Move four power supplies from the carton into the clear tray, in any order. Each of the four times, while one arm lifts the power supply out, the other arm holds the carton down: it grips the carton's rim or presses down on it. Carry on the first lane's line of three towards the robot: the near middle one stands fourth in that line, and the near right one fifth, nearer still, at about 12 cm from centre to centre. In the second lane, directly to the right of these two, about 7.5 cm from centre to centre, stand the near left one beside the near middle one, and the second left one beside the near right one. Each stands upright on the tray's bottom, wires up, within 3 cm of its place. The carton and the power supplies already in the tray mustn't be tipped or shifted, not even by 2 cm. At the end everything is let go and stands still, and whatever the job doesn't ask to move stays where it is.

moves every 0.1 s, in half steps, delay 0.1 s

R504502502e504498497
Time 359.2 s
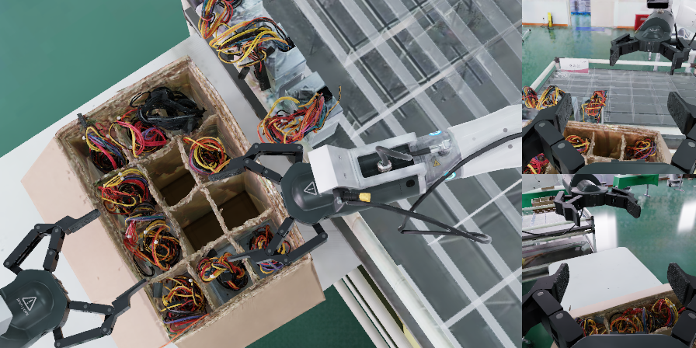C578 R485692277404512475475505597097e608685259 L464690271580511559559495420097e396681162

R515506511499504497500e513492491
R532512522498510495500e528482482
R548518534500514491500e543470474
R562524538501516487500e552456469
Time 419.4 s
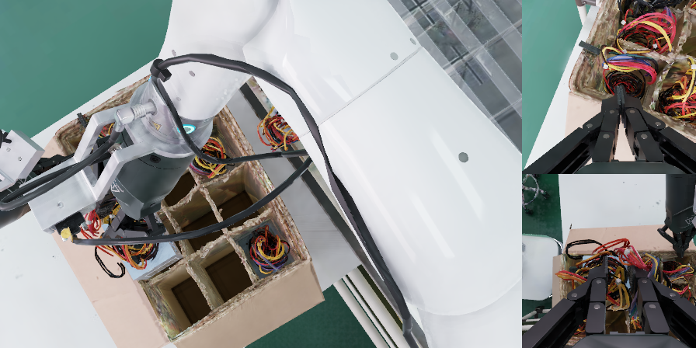C578 R457681273457587476449499586021e533595263 L427754310542574554579500439000e402671207

R550468497 L499504497
R551478504505502498490 L499504497
R561484502505502498490 L497504496
R572488501504502495490e560472484 L497504496
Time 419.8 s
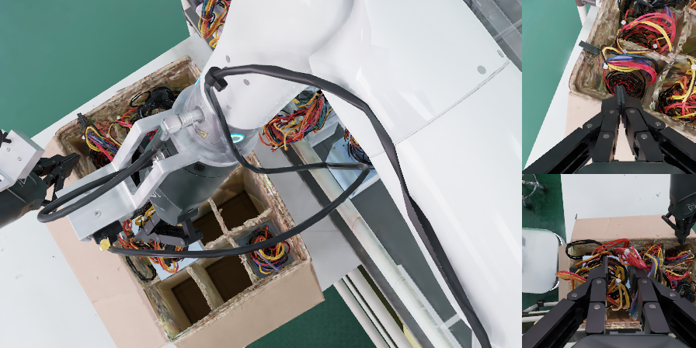C578 R470678272459589479450498587021e543587258 L427754310542573554579500439000e402671207

R570492506504502497490e559482492 L499504497
R567494507504500497490 L499504497
R567494507504500497490 L497504496
R542496504 L497504496
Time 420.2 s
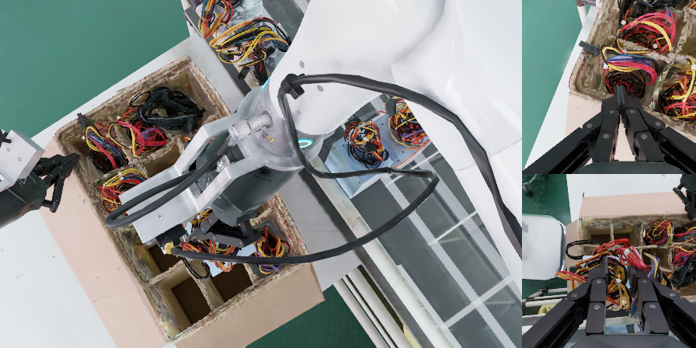C578 R484678274462591481451497587021e552583255 L427754310542573554579500439000e402671207

R543500503502500496490 L499504497
R555502506502500496490 L499504497
R573506510503500495490 L497504496
R545502503 L497504496
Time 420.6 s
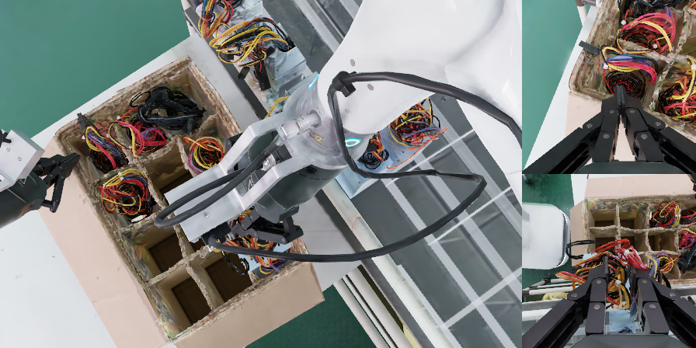C578 R494679275465592482451498587021e557582254 L427754310542573554579500439000e402671207

R540502503502500496490 L499504497
R553506505504500497490 L499504497
R573512510503500495490e545498493 L497504496
R544504505 L497504496
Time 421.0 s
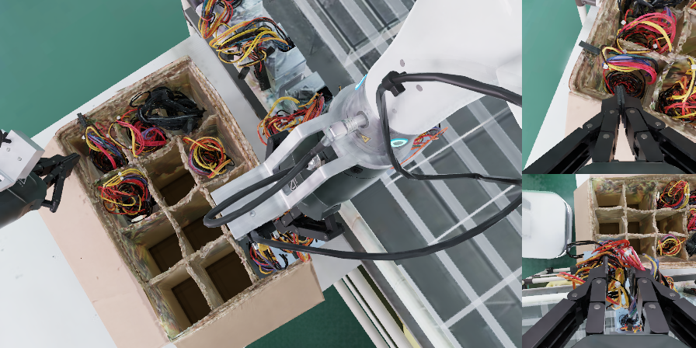C578 R507681277469594484451499587020e564581252 L427754310542573554579500439000e402671207

R540506508501498498490 L499504497
R551508509504498497490 L499504497
R572514512503500493490 L497504496
R543508507 L497504496
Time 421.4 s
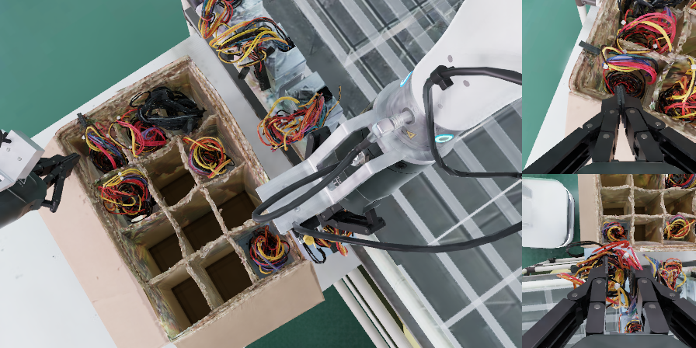C578 R518684279473595485451499587020e569582252 L427754310542573554579500439000e402671207

R540508508501500498490 L499504497
R553512509501498498490 L499504497
R572518516501498494490 L497504496
R543512507 L497504496
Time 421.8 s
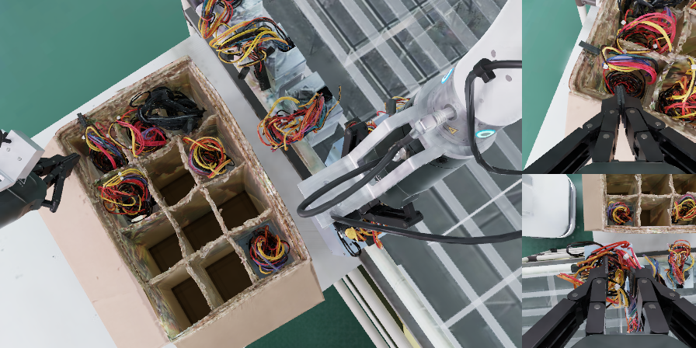C578 R527686281475596486450500587020e573583252 L427754310542573554579500439000e402671207

R540512510502500496490e508500497 L499504497
R551516513502498496490e510502498 L499504497
R568520519501498494490 L499504497
R541510511 L497504496
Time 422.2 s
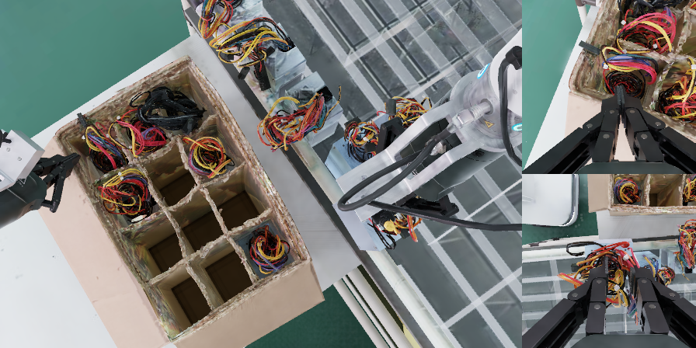C578 R539690284480597486449502586020e576584253 L427754310542573554579500439000e402671207

R538512513501498498490 L497504496
R547518518501496498490 L499504497
R567526527501498494490 L499504497
R542516515e498506510 L497504496
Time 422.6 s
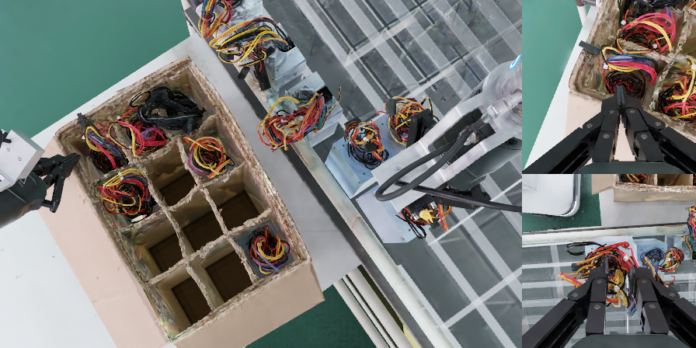C578 R549694288483598487448502585020e579586255 L427754310542573554579500439000e402671207

R537516515499498497490e494506513 L497504496
R543522522499496497490 L499504497
R550524526500498496490 L499504497
R552528522500498496490 L497504496
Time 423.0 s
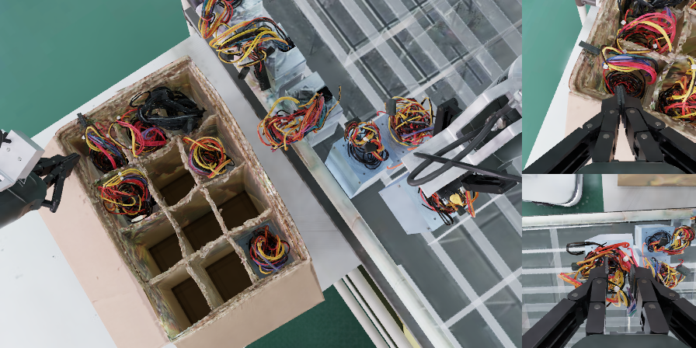C578 R558698293486598486447504585020e580589259 L427754310542573554579500439000e402671207

R543526520500496496490 L497504496
R535522519 L499504497
R526520515 L499504497
R519522511498498499490e491510515 L497504496
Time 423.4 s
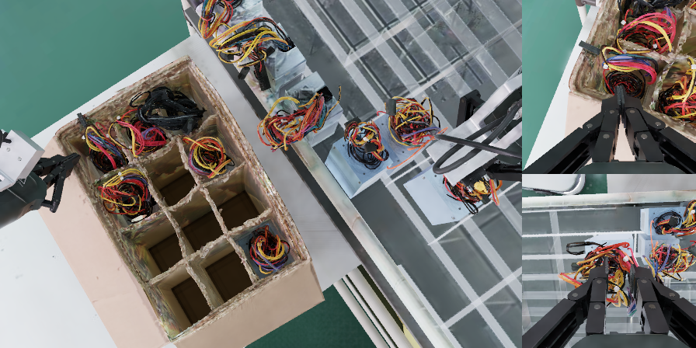C578 R565703296488598486445505584020e581593263 L427754310542573554579500439000e402671207

R519520511e486508516 L497504496
R510512507 L499504497
R502512505 L499504497
R499514502 L497504496
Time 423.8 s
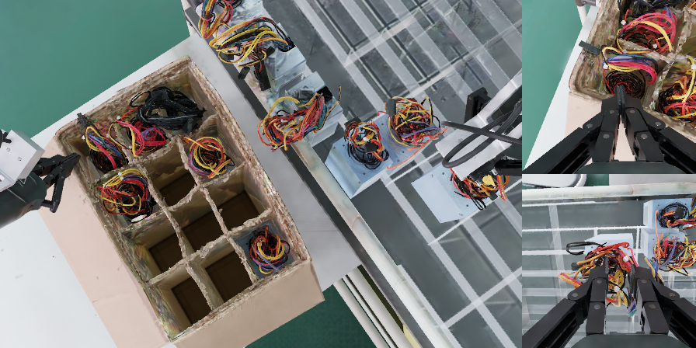C578 R568707299489598486445506583020e580594265 L427754310542573554579500439000e402671207

R499514497 L497504496
R500514496 L499504497
R501510498 L499504497
R501508498e490494498 L499504497
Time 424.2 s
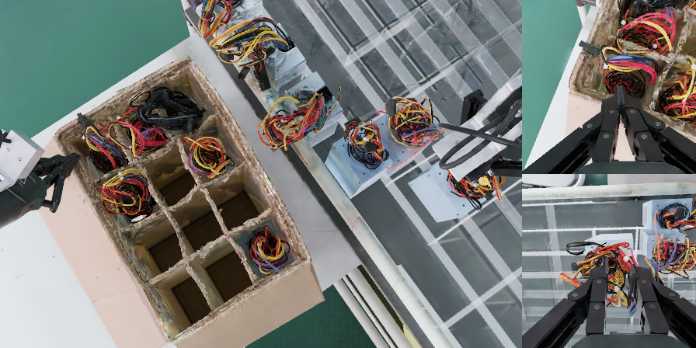C578 R568709298488598485445506583020e580595266 L427754310542573554579500439000e402671207

R501508498e488494497 L497504496
R499504497 L497504496
L499504497
L499504497
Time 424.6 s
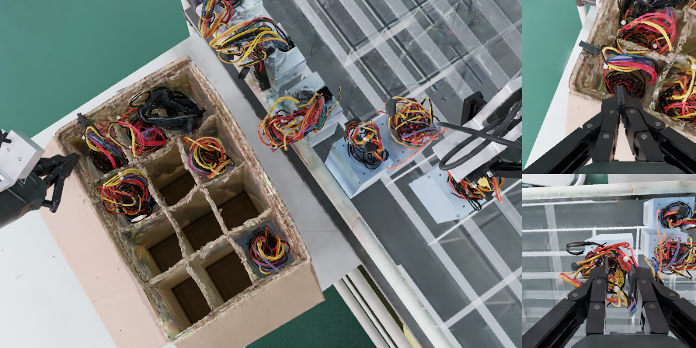C578 R568711298489598485445506584020e579595266 L427754310542573554579500439000e402671207

L499504497
L497504496
L497504496
L499504497
L499504497
L497504496
L497504496
L499504497
L499504497
L497504496
R498502504 L497504496
R499506506498500499490 L499504497
R499516511496502500490 L499504497
R499522511 L499504497
R499518506496502503490 L497504496
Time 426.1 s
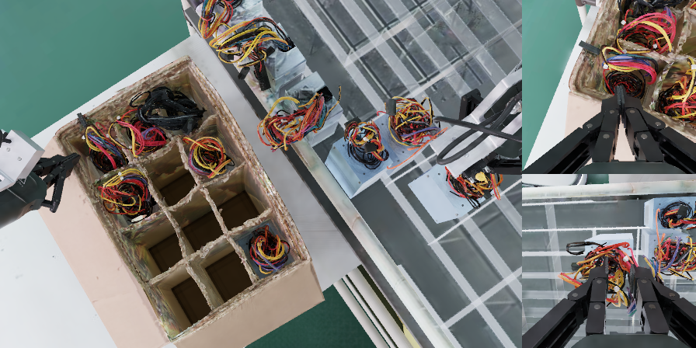C578 R568713300489598483445508583020e578597269 L427754310542573554579500439000e402671207

R500514504 L497504496
R501516503 L499504497
R500518500 L499504497
R500518500e492500503 L499504497
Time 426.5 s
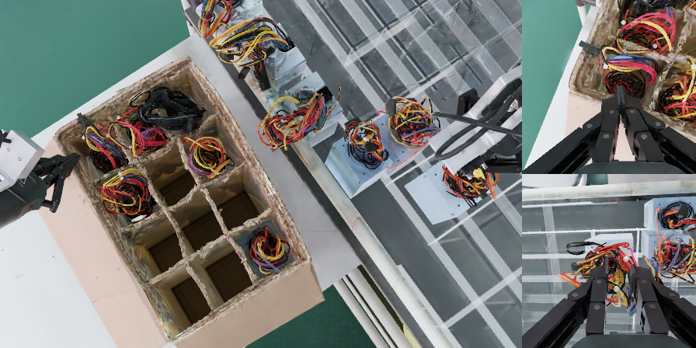C578 R568716300487598483445508583020e578599271 L427754310542573554579500439000e402671207

R502512501e490500502 L497504496
R502510501 L497504496
R502512501 L499504497
R503510499 L499504497
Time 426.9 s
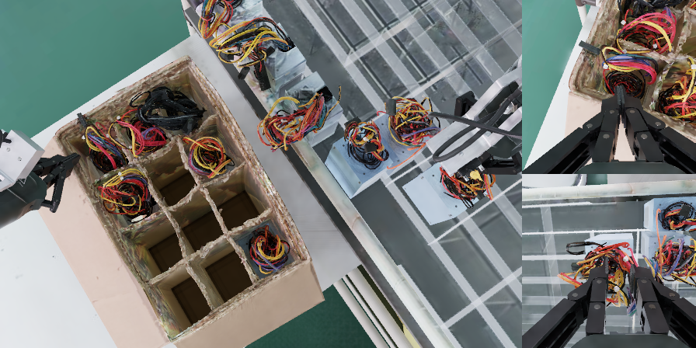C578 R568718300487598483445508583020e578600271 L427754310542573554579500439000e402671207

R503504499 L497504496
L497504496
L499504497
L499504497
L497504496
L497504496
L499504497
L499504497
L497504496
L497504496
L499504497
L499504497
R500504500 L497504496
R502508501 L497504496
R500512500 L499504497
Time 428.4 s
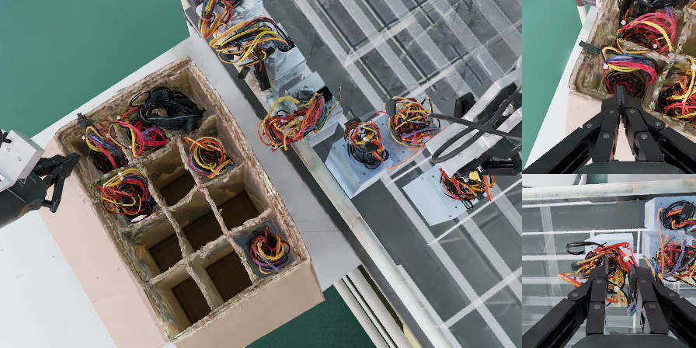C578 R568719300487598483446508584020e578600271 L427754310542573554579500439000e402671207

R500514500 L499504497
R501518498 L497504496
R498520499 L497504496
R500524500 L499504497
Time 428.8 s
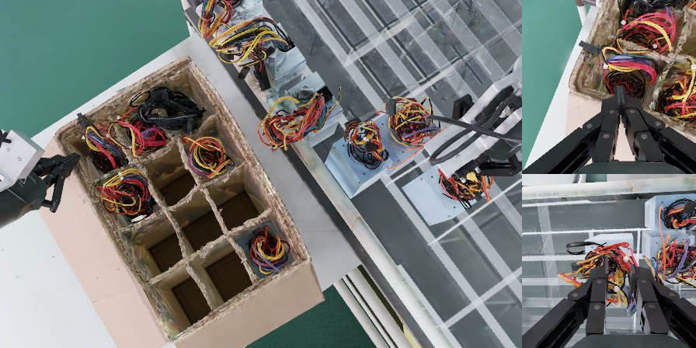C578 R568722300487598483446508584020e578602273 L427754310542573554579500439000e402671207

R501528503498500499490 L499504497
R500534509496500500490 L497504496
R499534511495500502490 L497504496
R498522508 L499504497
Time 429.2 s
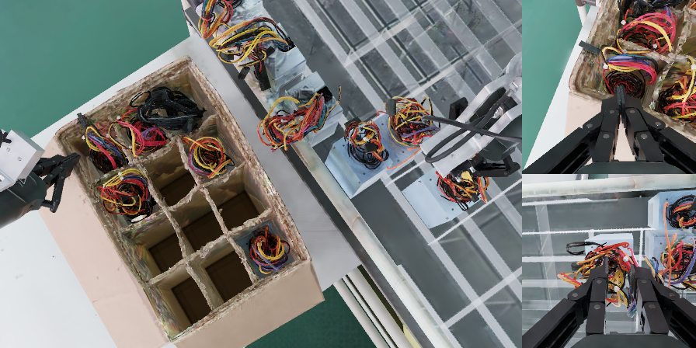C578 R569728302488597481446510584020e577606276 L427754310542573554579500439000e402671207

R498518504496500503490 L499504497
R498518504 L497504496
R498520504497500501490 L497504496
R499510502 L499504497
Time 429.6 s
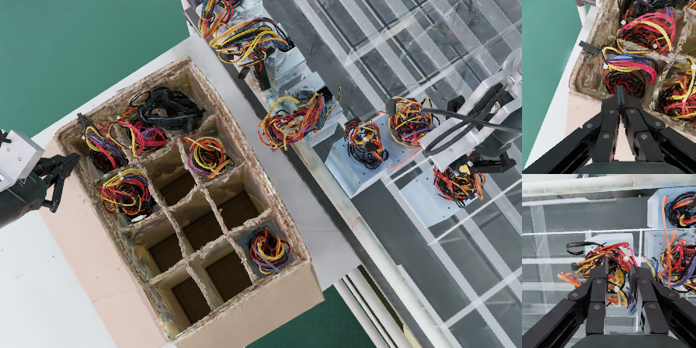C578 R569732303487597479446511584020e578611279 L427754310542573554579500439000e402671207

R496508503 L499504497
R496512500 L499504497
R496516498 L497504496
R496514498 L497504496
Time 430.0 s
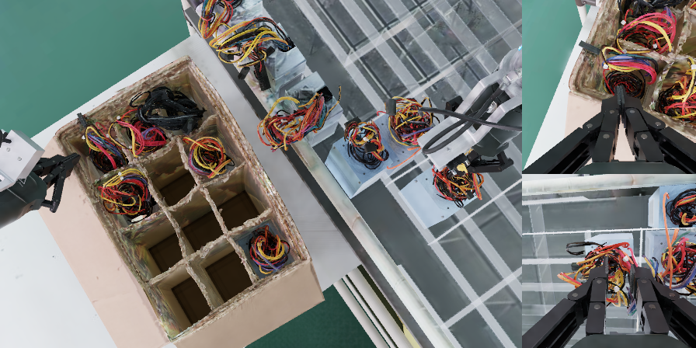C578 R569734303487597479447511584020e577613280 L427754310542573554579500439000e402671207

R496510498 L499504497
R496510498 L499504497
R496508498 L497504496
R496508498 L497504496
R496508498 L499504497
R496508498 L499504497
R496508498 L499504497
R496508498 L497504496
R496508498 L497504496
R496508498 L499504497
R496508498 L499504497
R496508498 L497504496
R496508498 L497504496
R496508498 L499504497
R496508498499498502520 L499504497
R496508498499498502520 L497504496
R499508497499500502517 L497504496
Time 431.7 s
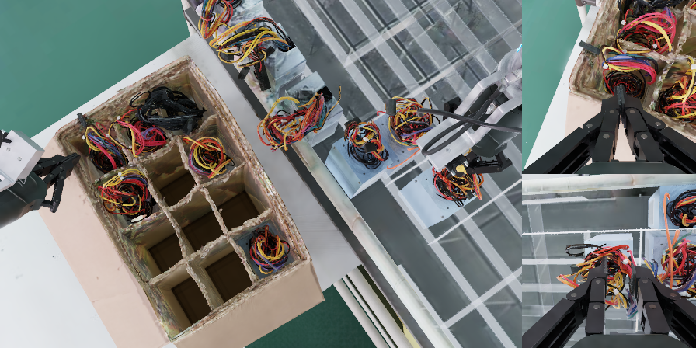C578 R569735303487597478446511583034e577613280 L427754310542573554579500439000e402671207

R499504502500500500505 L499504497
L499504497
L497504496
L497504496
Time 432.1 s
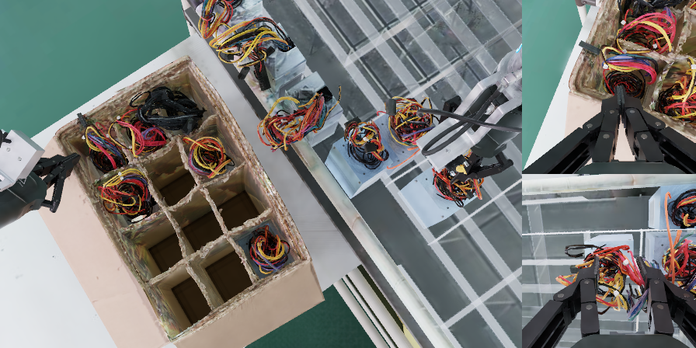C578 R569736303487597478446511583038e577614280 L427754310542573554579500439000e402671207

R498494499 L499504497
R498486499 L499504497
R500466500 L499504497
R502452501 L497504496
R491440491502502501500 L497504496
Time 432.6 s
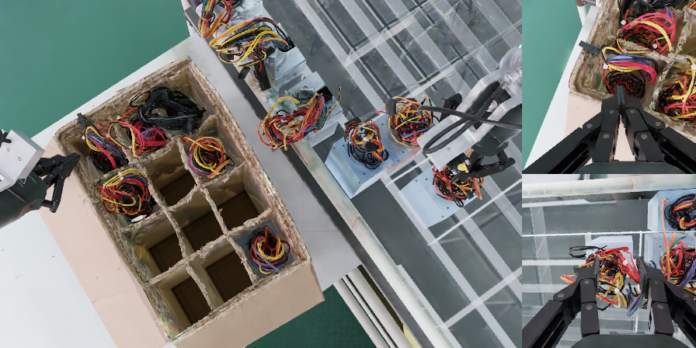C578 R568730303486597478446511583038e577611279 L427754310542573554579500439000e402671207

R478434481503502504500 L499504497
R456454471500500509500 L499504497
R445480467499502513500 L497504496
R437492466498502514500 L497504496
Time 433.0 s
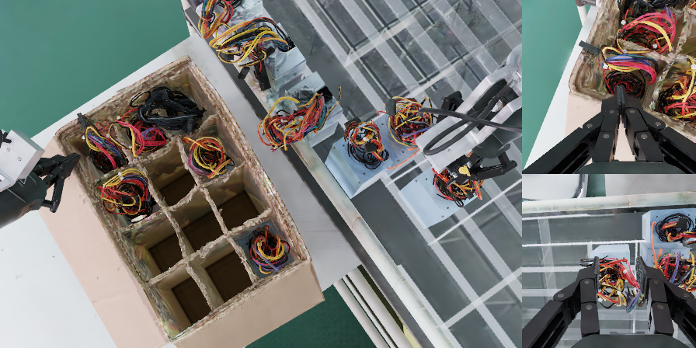C578 R561721298481596478447508584038e578604274 L427754310542573554579500439000e402671207

R433498469498502514500 L499504497
R433506469495502515500 L499504497
R433508469495502515500 L497504496
R458506480498502510500 L497504496
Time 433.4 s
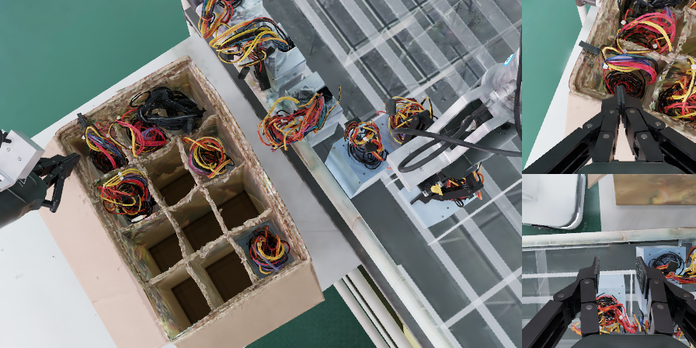C578 R547721291471592476447505585038e580601272 L427754310542574554579500439000e402671207

R458510482496502509500 L499504497
R445516476494502513500 L499504497
R432520466492502516500 L499504497
R460512481496500509500 L497504496
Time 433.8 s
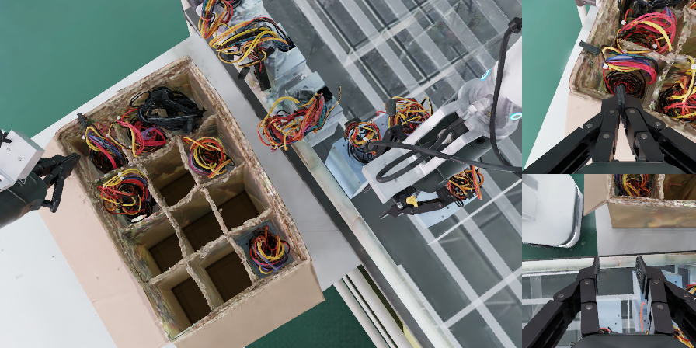C578 R537724286463589473448504585038e580603273 L427754310542573554579500439000e402671207

R460516481496500509495 L497504496
R447522477494500513495 L499504497
R436528468493502514500 L499504497
R460518481496502509500 L499504497
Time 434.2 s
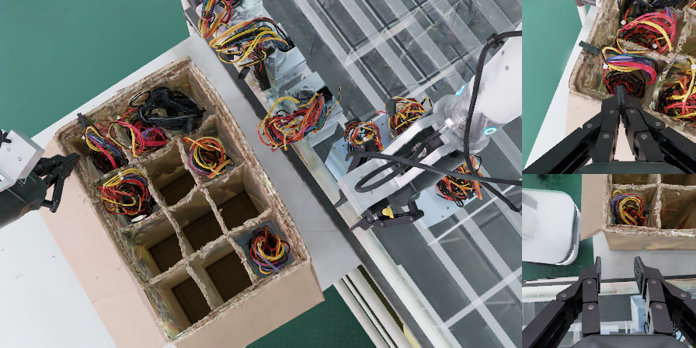C578 R527727282456585470448503585034e581606275 L427754310542574554579500439000e402671207

R462520482496500509500 L497504496
R450528479495500511500 L497504496
R439534469491502514500 L499504497
R464522483496502509500 L499504497
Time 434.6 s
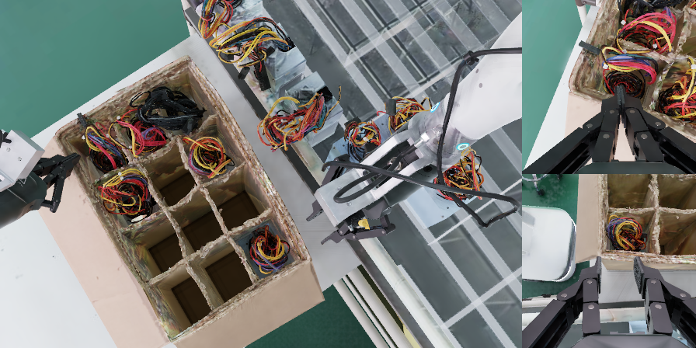C578 R518732278450580467448502585034e581611277 L427754310542574554579500439000e402671207

R472524485497500507500 L499504497
R467530485497500507500 L497504496
R465532479495500506500 L497504496
R475522488 L499504497
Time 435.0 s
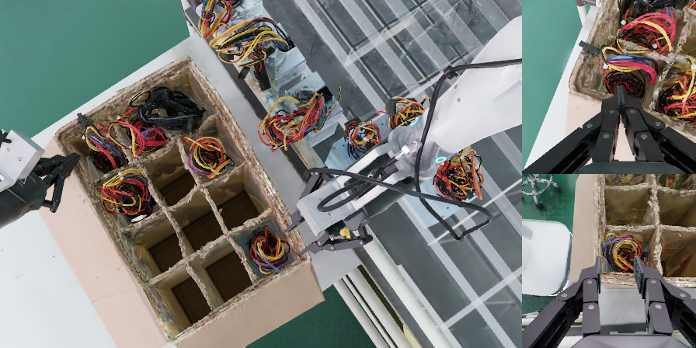C578 R512738275446577465448502585034e581616280 L427754310542574554579500439000e402671207

R484520492 L499504497
R490522493 L499504497
R493520492 L497504496
R494516495 L497504496
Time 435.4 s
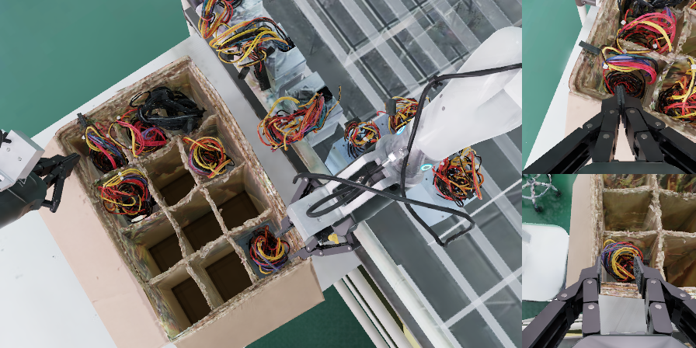C578 R509742274446576465448502586034e580619282 L427754310542574554579500439000e402671207

R494514495499500502500 L499504497
R495512496 L499504497
R496512498 L499504497
R497514501 L497504496
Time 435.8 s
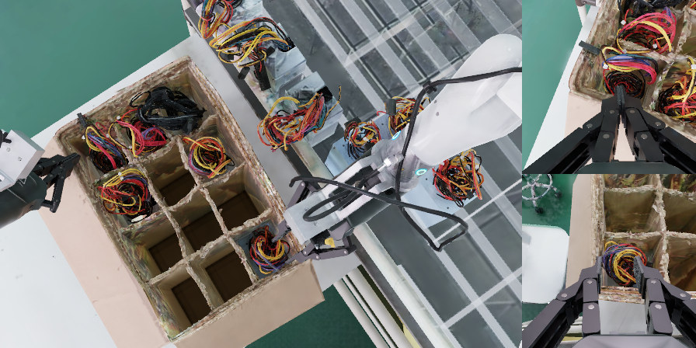C578 R508744273445576465448503585034e579621283 L427754310542574554579500439000e402671207

R498512499 L497504496
R500506500 L499504497
R498502499 L499504497
L499504497
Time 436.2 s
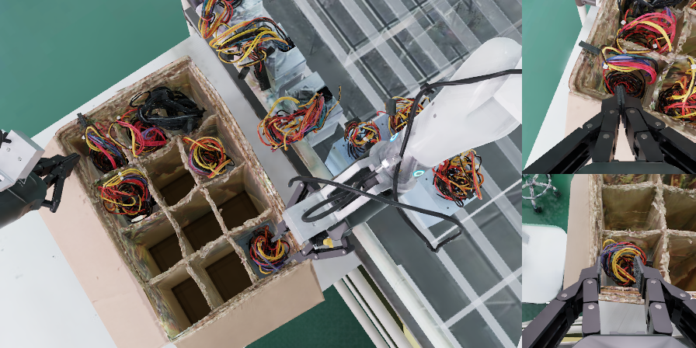C578 R508746273445576465448502586034e579623284 L427754310542574554579500439000e402671207

L497504496
L497504496
L499504497
L499504497
L499504497
L497504496
L497504496
L499504497
L499504497
L499504497
R500504500 L497504496
R498508499 L497504496
R496520498 L499504497
R493530497 L499504497
R492538494 L499504497
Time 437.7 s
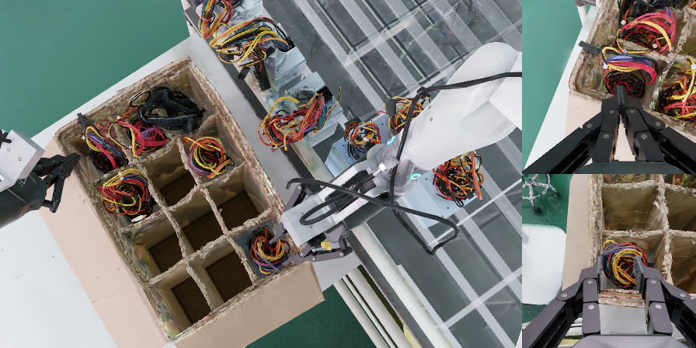C578 R507749272445576465448502586034e579625285 L427754310542574554579500439000e402671207

R489540495 L497504496
R488538497 L497504496
R488534501 L499504497
R492526503 L499504497
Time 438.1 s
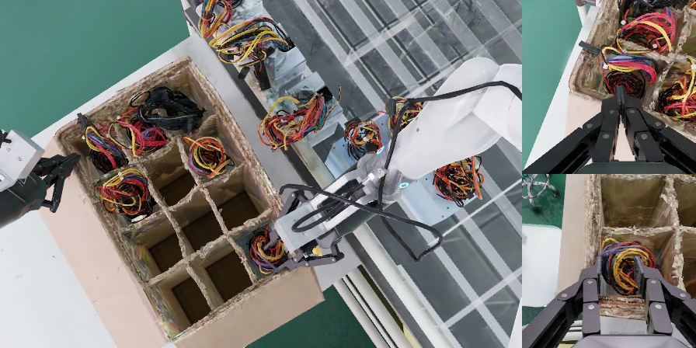C578 R505757271445576465448502586034e577631286 L427754310542574554579500439000e402671207

R495522502 L499504497
R498522499 L497504496
R502522496 L497504496
R501518494 L499504497
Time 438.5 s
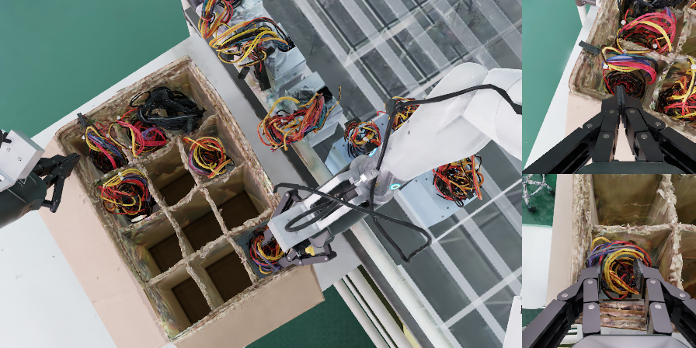C578 R503760272445576466449502586033e576634287 L427754310542574554579500439000e402671207

R501510494 L499504497
R503510495 L499504497
R500512496 L497504496
R503510493500500500467 L497504496
